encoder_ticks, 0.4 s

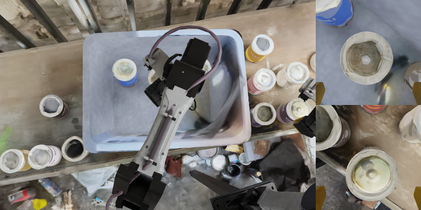R joints -56 99 77 -68 -16 -86, 214 -445 127, 24 14 -96, 51 -86 0, 94. L joints -40 138 133 -76 -18 -64, 418 -76 120, 33 14 -93, 43 -90 1, 94. Camera 219 11 885, 18 -5 -98, -29 -96 0
1409,3172,2928,1274,1867,1070,94,1588,3615,3559,1189,1840,1317,94

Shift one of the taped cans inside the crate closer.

1409,3172,2928,1274,1867,1069,94,1598,3610,3546,1200,1848,1334,94
